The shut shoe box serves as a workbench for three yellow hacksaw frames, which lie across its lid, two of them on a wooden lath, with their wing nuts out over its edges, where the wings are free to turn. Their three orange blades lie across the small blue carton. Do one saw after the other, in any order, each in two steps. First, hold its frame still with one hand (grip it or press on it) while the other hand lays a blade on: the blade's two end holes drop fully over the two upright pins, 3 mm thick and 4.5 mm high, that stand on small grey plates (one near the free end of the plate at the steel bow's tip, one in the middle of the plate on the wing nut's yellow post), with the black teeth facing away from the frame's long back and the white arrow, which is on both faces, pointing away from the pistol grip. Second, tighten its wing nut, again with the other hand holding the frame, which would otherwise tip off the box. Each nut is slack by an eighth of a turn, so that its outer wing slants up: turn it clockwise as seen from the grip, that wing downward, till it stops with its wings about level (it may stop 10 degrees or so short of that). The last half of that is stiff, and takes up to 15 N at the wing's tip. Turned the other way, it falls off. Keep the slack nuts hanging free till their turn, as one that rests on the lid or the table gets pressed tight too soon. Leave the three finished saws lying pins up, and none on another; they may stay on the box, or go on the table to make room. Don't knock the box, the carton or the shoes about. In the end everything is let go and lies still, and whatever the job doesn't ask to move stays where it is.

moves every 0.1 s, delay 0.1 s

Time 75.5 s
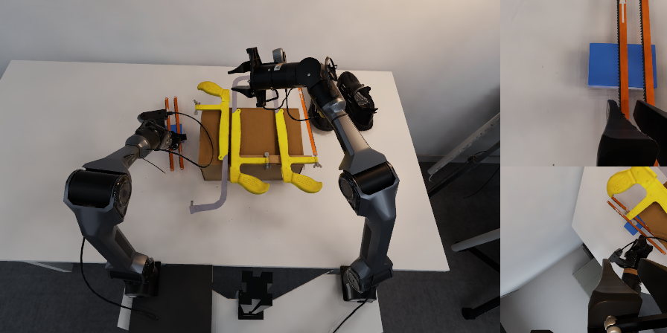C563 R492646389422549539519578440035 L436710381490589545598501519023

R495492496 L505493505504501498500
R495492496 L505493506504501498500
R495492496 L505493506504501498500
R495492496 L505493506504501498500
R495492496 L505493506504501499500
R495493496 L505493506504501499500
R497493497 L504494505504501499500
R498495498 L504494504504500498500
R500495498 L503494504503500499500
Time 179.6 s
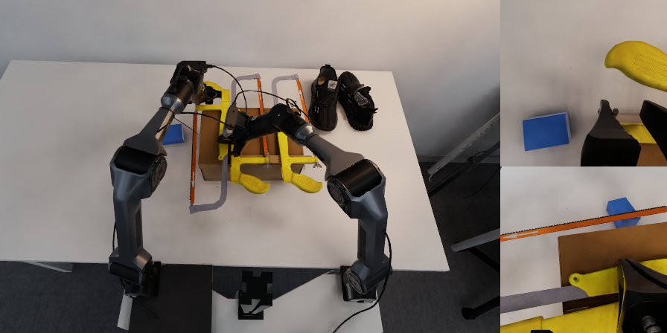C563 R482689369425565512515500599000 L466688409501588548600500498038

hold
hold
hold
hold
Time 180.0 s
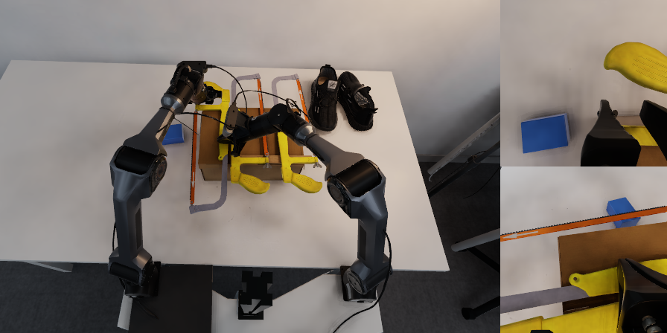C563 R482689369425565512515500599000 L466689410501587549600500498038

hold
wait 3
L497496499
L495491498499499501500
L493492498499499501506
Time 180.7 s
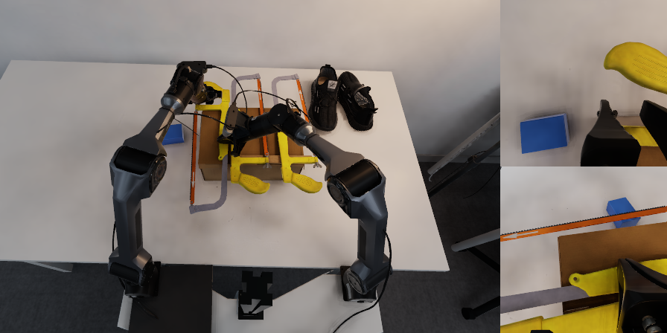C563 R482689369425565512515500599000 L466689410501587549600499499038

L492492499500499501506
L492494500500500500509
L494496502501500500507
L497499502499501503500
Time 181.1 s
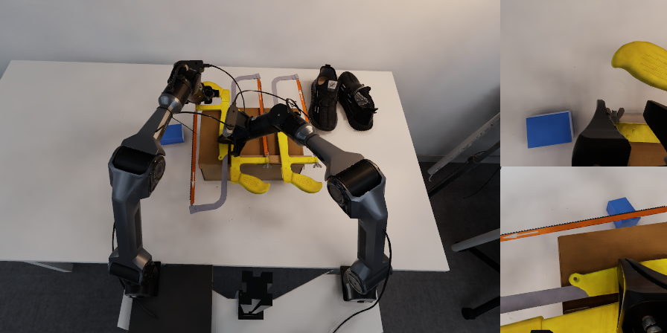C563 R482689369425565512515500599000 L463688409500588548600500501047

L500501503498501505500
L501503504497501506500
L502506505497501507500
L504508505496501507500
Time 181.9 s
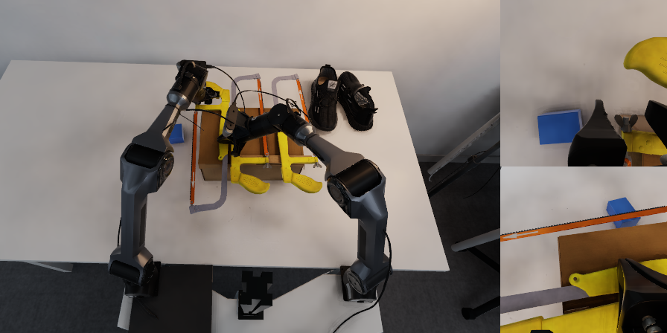C563 R482689369425565512515500599000 L461691410489590541599511502049

L504499502
L504499503
L504499503
L504499502
L504500502
L504500502
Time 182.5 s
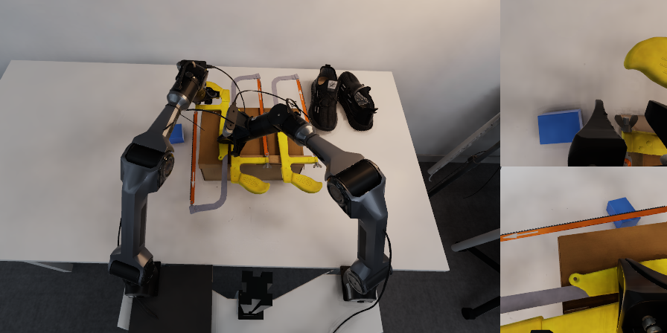C563 R482689369425565512515500599000 L461691411489590541599511502049

L504500502
L504500502
L504500502
L504500502
L503499502
L502499501
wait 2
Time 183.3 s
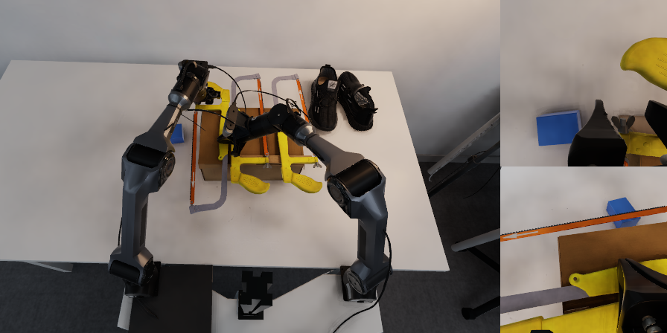C563 R482689369425565512515500599000 L462692411489590542599512501049

L500500501500500500494
L500500501500500500494
L500501501500500500491
L499501500500501500493
L498501500500501500489
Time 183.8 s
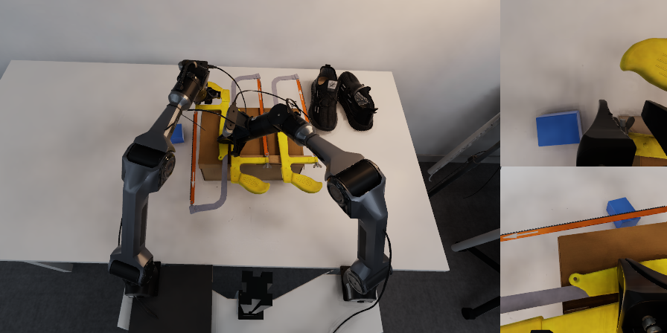C563 R482689369425565512515500599000 L462692411489590542599512501041

L497502499500500500492
L497500500
L498499501
L498498501
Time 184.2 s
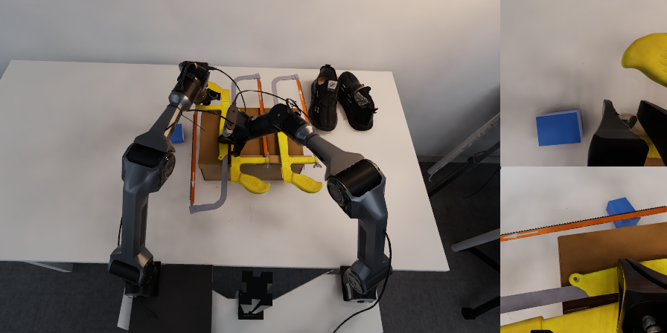C563 R482689369425565512515500599000 L462693411489591541599512500032

L498497501
L498497501
L498497501
L498497501
L498497501
L498497501
L498498501
L499498501
L499497501
L499497501
L498497500
L497496500
L498496501
L498496500
L499496500
L499496500
L499496500
L498496500
L498496500
L499496500
L499496500
L499496500
L498496500
L498496500
L499496500
L499497500
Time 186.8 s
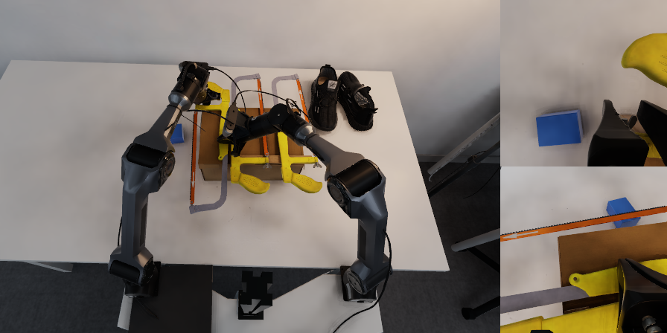C563 R482689369425565512515500599000 L462693411489590541599512500032

L499497499
L499497498
L499498497
L499499498501500500488
L499499499501500500488
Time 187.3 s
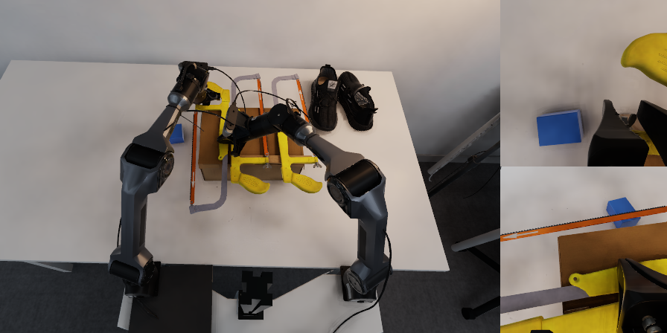C563 R482689369425565512515500599000 L462692410489590542599512499027

L499500499500500500494
L499500499500500500494
L499500499500499500494
L499500499500499500504
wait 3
L499500499500500500490
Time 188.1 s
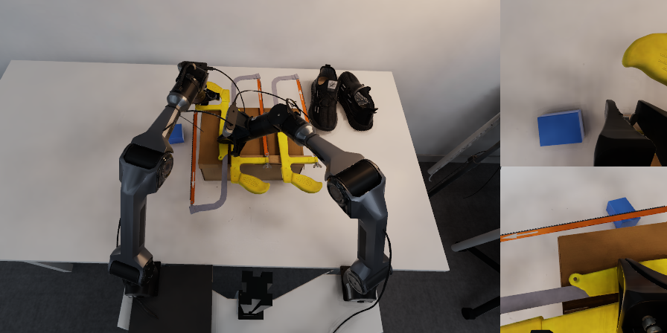C563 R482689369425565512515500599000 L461692410489590542599512500026

hold
hold
hold
hold
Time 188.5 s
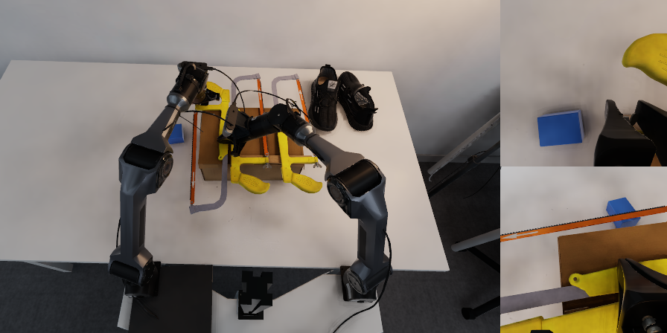C563 R482689369425565512515500599000 L461692410489590543599512500026

L500500500499500496490
L500500500498500492490
L501500500497500489490
L502500500497500487490
L502500500497500487490
L502500500497500487490
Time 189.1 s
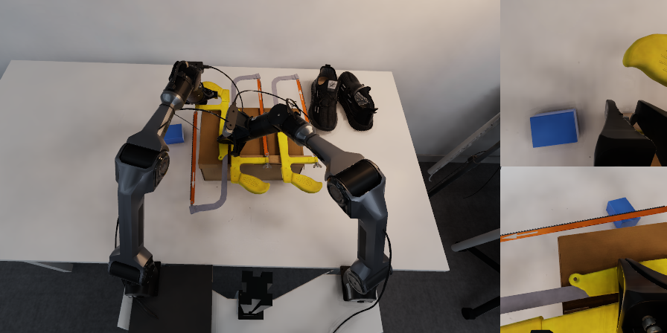C563 R482689369425565512515500599000 L462692410498592540600502500026

L503499500497500486490
L503499500497500486490
L503499500497501486490
L503499500497500486490
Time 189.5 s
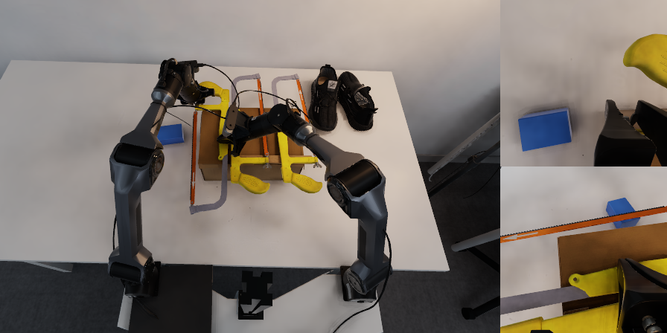C563 R482689369425565512516500599000 L462692410511592537599489499026

L503499500497500485490
L503499500497501485490
L503499500498501489490
L503499500499500493490
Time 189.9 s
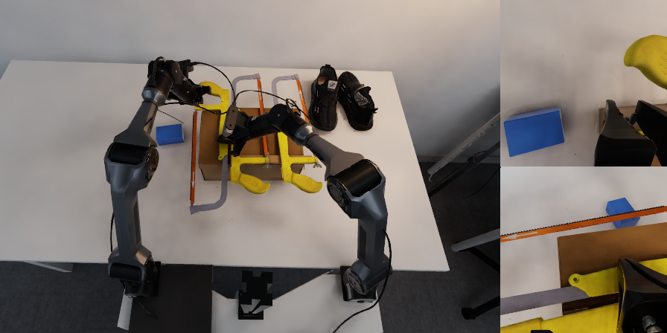C563 R482689369425565512516500599000 L462692410523591534597475500026

L503499500499500496490
L503499500
L503499500
L502499500
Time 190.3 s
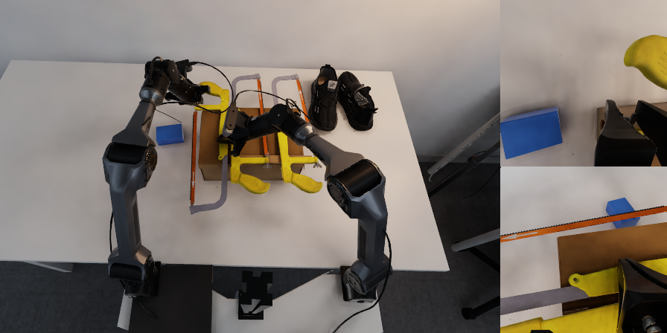C563 R482689369425565512516500599000 L462692410526591534596473500026

L502499500
L502499500
L502499500
L502499500
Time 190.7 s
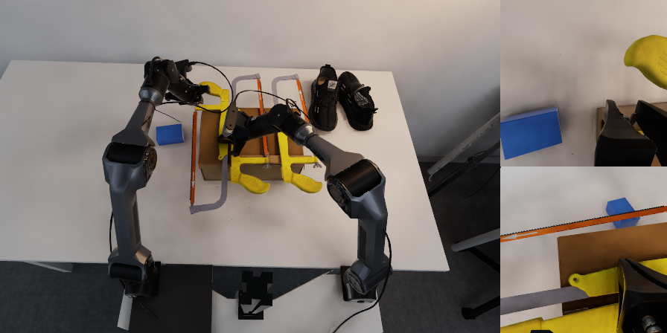C563 R482689369425565512516500599000 L462692410526590534596472500026

L502499500
L502499501
L502499501
L502499501
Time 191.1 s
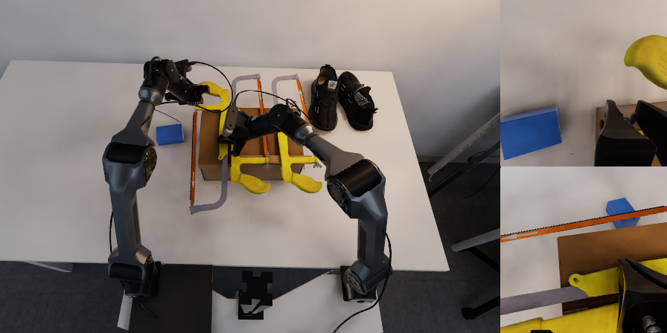C563 R482689369425565512516500599000 L462692410527590533596472500026

L502499500
L502499500
L502499500500500500514
L502499500500500500509
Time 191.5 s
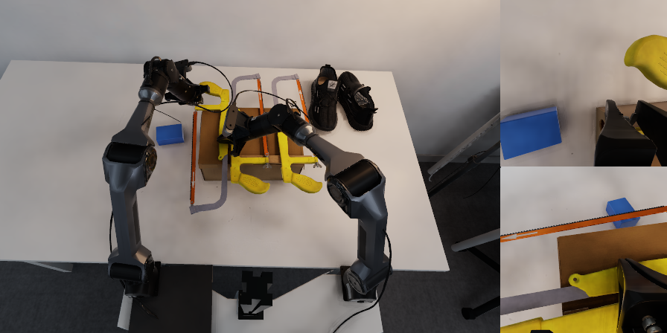C563 R482689369425565512516500599000 L462692410527590533596471500027

L501500500500499500505
L500500501
hold
hold
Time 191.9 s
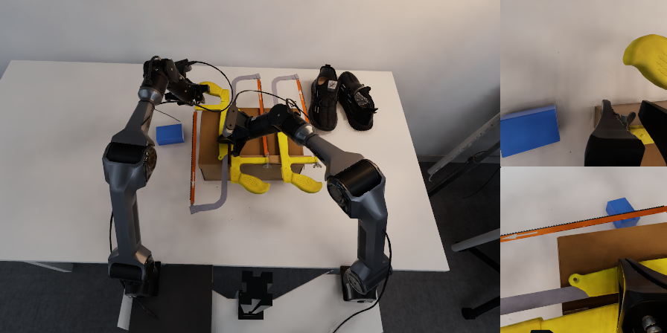C563 R482689369425565512516500599000 L462692410528590532596470501035

L499492501
L497484499502501502500
R501497500 L496472499506499505500
R501494500 L495464498510498508500
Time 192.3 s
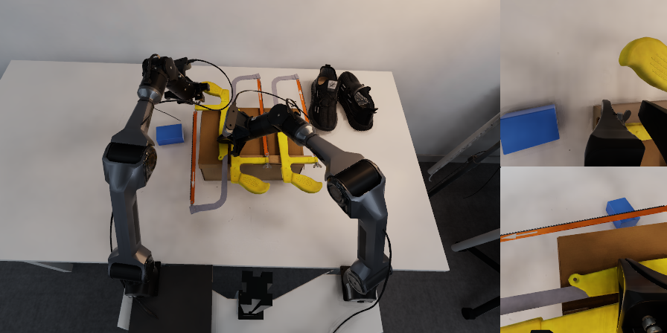C563 R482689369425565512516500599000 L462690409528590533596471501035

R500494500 L494456494515498510500
R500494501 L495456490517498510500
R500493501 L493467480517501509505
R501493501 L491477472515504507505
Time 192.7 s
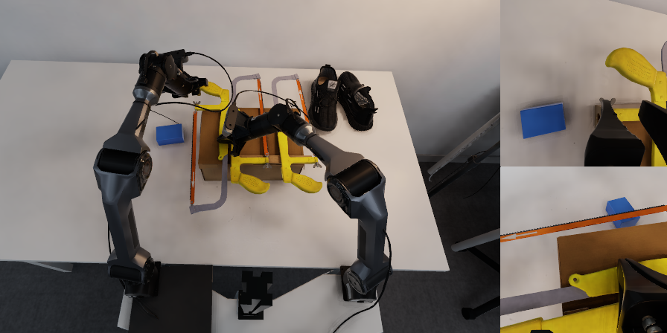C563 R482689369425565512516500599000 L460677406519587544598479499036

R500493500 L491486474512505505500
R500492501 L490488472512507505506
R500492501 L489488469513508505506
R500492500 L491489471512508505500
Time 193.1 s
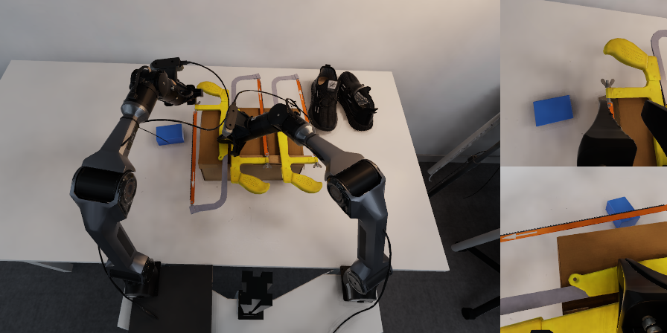C563 R482689369425566512516500599000 L457673395518583553598483493043

R501480500501500503500 L490488470513507504506
R503468500502500506500 L490488467513507504506
R504463500502500508500 L490489470512507504500
R508456499503501509514 L490488469512507504506
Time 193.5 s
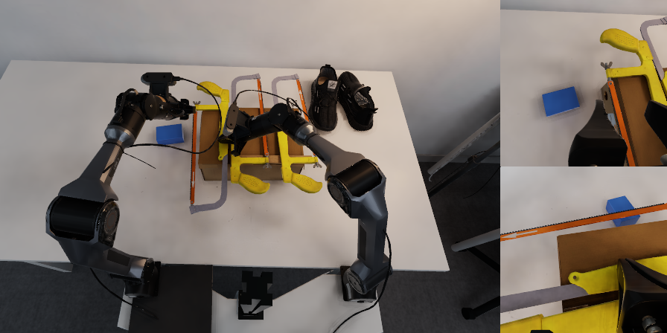C563 R483689369425566511516501599000 L454670383520578560598487483049

R509448498504502511506 L489488467512508504505
R508444498505502511500 L490490470511507504500
R516446497505506510507 L490490469512507504506
R526449496505509508511 L490490466512507505506
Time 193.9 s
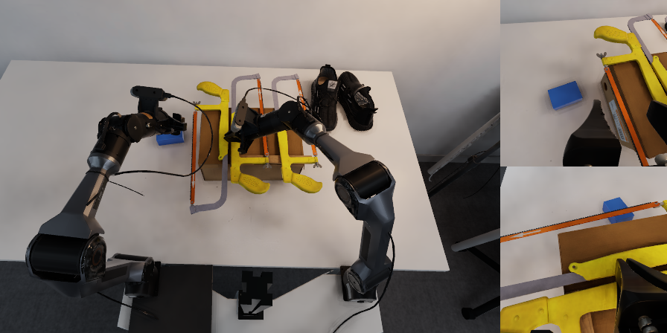C563 R488685369424563513519504598006 L451667371524572566596492474055

R527454496505510506507 L490491469511506505500
R530455499506512505513 L494493482508504504500
R533456500506514505512 L496496494505502502500
R532459501506514504506 L497498500504501501500
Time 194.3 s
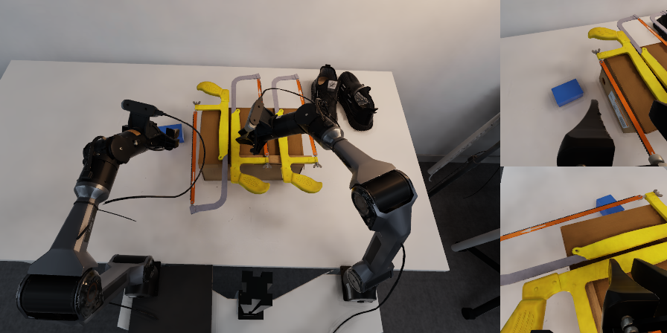C563 R498680366425563519529505596023 L449664362526566570595497467059

R534460501506514504512 L497499502503500501500
R536460501506515503512 L498500502
R533461501506514503507 L498499502502499502500
R534460501506514503513 L498499502
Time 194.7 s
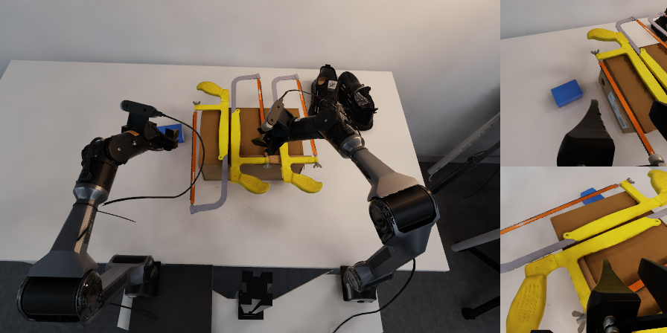C563 R511677365430565530542504591037 L448664362527566570594496467059

R533461500506514503512 L497499502
R532462500506513503506 L498499502503500502500
R520465501506509504500 L498499502
R517466501507508504512 L498499502
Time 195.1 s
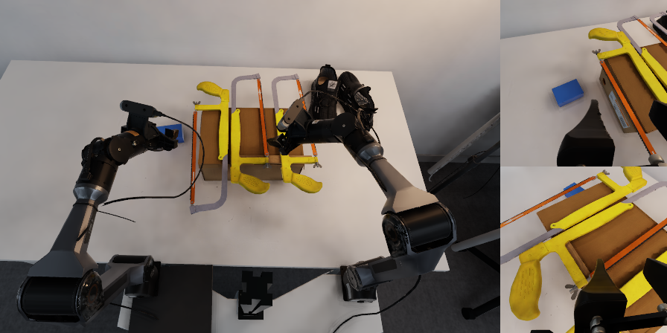C563 R523674364436567538554504584049 L448664362526566570595497468059

R514467500507507504512 L498499502
R514467500507507503507 L498499502
R512467501507506503500 L498499502
R509468501507505504500 L498499502
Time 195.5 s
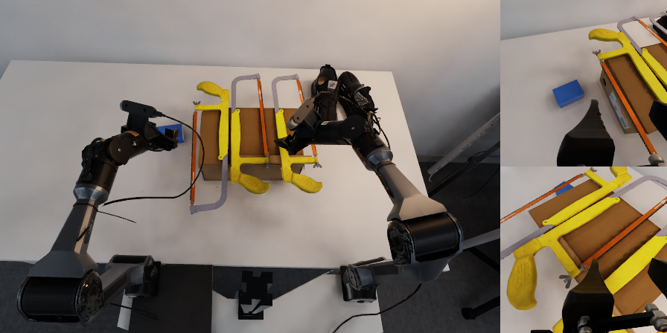C563 R528673364440568542560503580060 L448664362526565571595498467059

R507469500507505504500
R506469499506504504500
R505469499506504504500
R506469500507504503500
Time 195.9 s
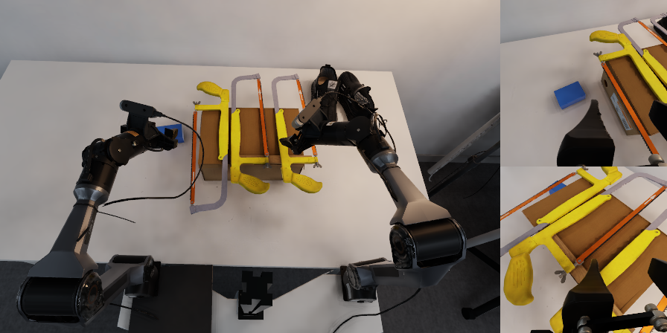C563 R533672364442568545564503577060 L448664363526565572595499467059

R502470499507502504500
R500471499507501504500
R497471499507501504500
R496471498506501504500
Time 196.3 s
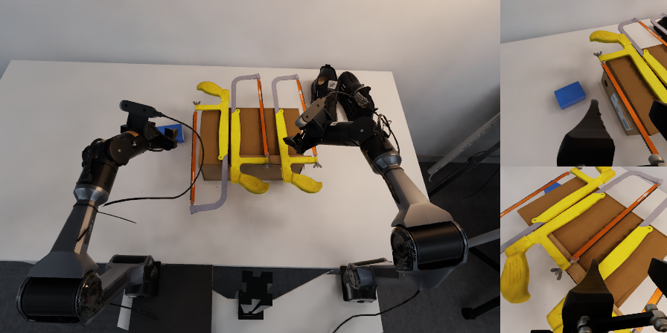C563 R535672364444568546565503576060 L448664363526564572595499467059

R495471498507500504500
R495471498507500504500
R495471499507500504500
R495471499507500504500
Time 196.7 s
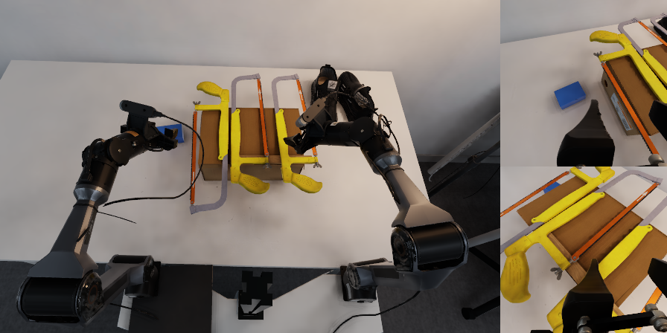C563 R535672364444569546566503575060 L448664363526564572595499467059

R494471499507500504500
R494471499507500504500
R495471499507500504500
R495471499507500504500
R494471499507500504500
R494471499507500504500
R500500500500500500500
hold
R499495500
R497484502504500502500
R496478503506500503500
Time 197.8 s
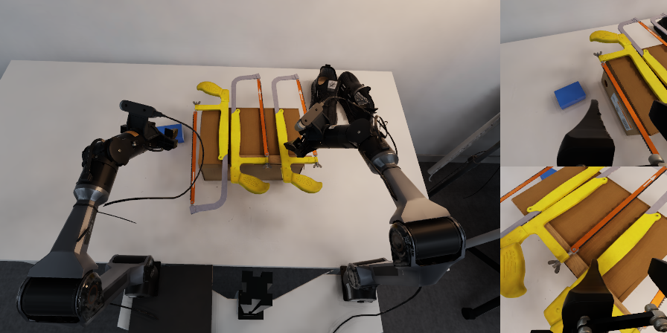C563 R536677363446572543566505575060 L448664363526564572595499467059

R496477503506500503500
R496477503506501504500
R496476503506501504500
R496476503506501504500
R495476503506501504500
R495476503506501504500
R495476503506501504500
R495476503506500504500
R495476503506500504500
R496477503506501503500
R496477503506500503500
R496477503506500503500
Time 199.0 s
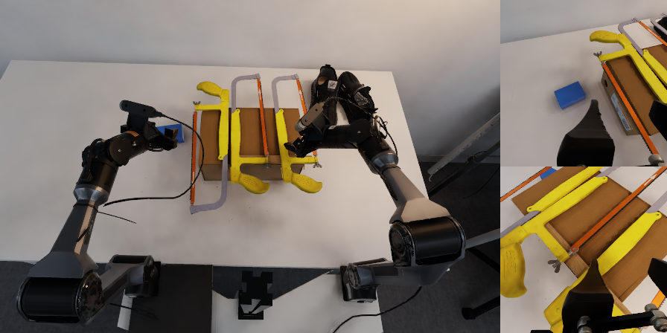C563 R536677363446572543566505575060 L448664363526564572595499467059

R496477503506500503500
R496477503506500503500
R496477503506501503500
R496477503506500503500
R496477503506500503500
R496477503506500503500
R496477503506500503500
R496477503506500503500
R496477503506500503500
R496477503506501503500
R496477503506501503500
R496480503505500503500
R496483503504500502500
R497484503504500502500
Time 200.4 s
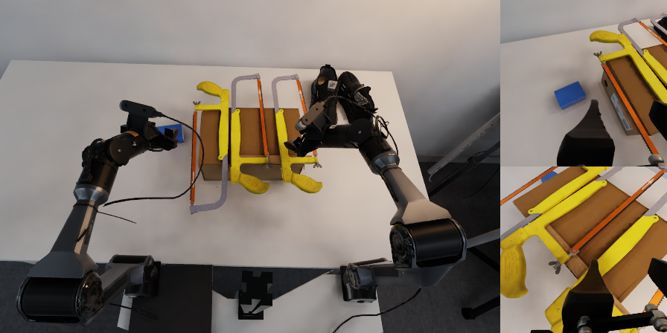C563 R536676363445571544566504575060 L448664363526564572595499467059

R497485502504500502500
R497486501504500502500
R497486502503500502500
R497486502503500502500
R497486501503500502500
R497486501503500502500
R497486501503500502500
R497486501503500502500
R497486501503500502500
R497486501503500502500
R497488501503500502500
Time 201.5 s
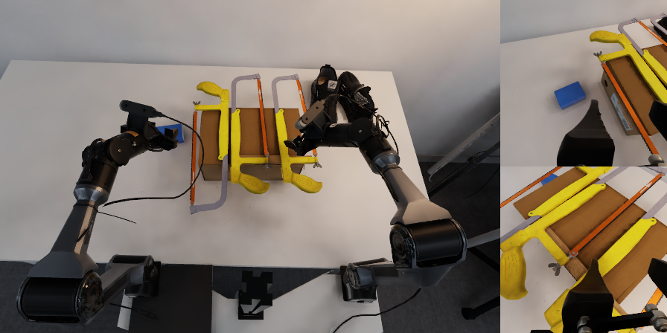C563 R535674364445570545566503575060 L448664363526564572595499467059

R498492500
R498496499
R499497500
R499498500
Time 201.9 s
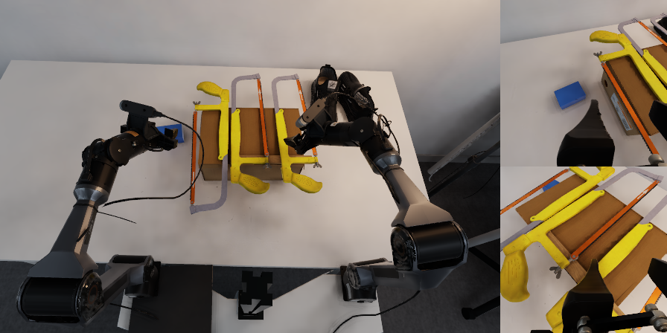C563 R535672364444569546566503575060 L448664363526564572595499467059

R499498500
R499498500
R499498500
R499498500
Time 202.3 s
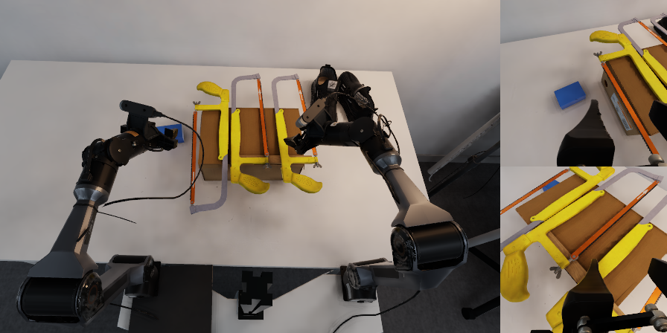C563 R535672364444569546566503575060 L448664363526564572595499467059

R499498500
R499498500
hold
hold
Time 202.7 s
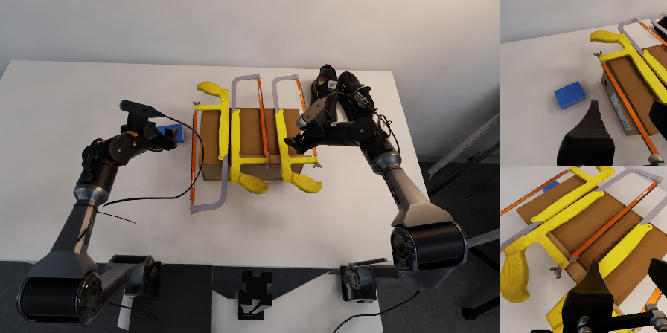C563 R535672364444569546566503575060 L448664363526564572595499467059

hold
hold
hold
hold
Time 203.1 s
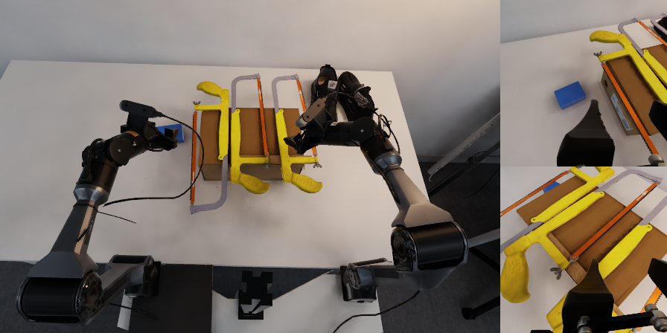C563 R535672364444569546566503575060 L448664363526564572595499467059

hold
hold
hold
hold
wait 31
done
